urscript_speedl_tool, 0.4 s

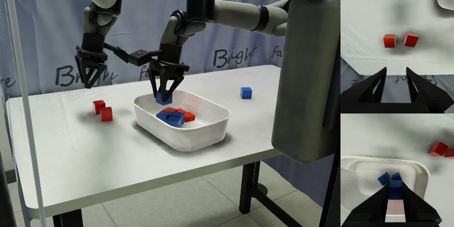R -23 299 830, -20 97 -15, -62 -1 78, 29. L -232 285 902, -23 97 -9, 41 1 -91, 47. Camera 390, 0 39 92, 100 0 0

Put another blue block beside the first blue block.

speedl(in_tool([-0.250, 0.060, -0.096, 0.00, 0.00, -0.01]), a=5) # right
rq_move(205) # right
speedl(in_tool([-0.001, -0.001, -0.001, 0.00, 0.00, 0.00]), a=5) # left
rq_move(119) # left
